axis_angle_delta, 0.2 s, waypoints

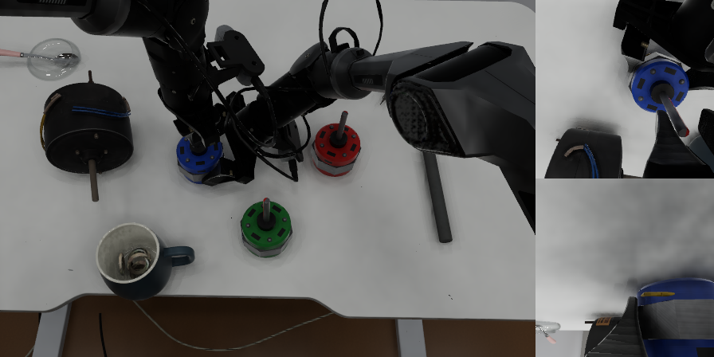R 377 80 23, -10 67 -73, -99 -14 1, 70. L 369 93 119, -2 2 -100, -87 -49 1, 30. Camera 4 -7 685, 45 0 -89, 1 -100 1

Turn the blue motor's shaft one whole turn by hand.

right position: 0.0 0.0 0.0; gripper: 5.8
left position: 0.4 0.0 0.4; rotation: -0.01 -0.03 -1.00 33.5; gripper: 3.1
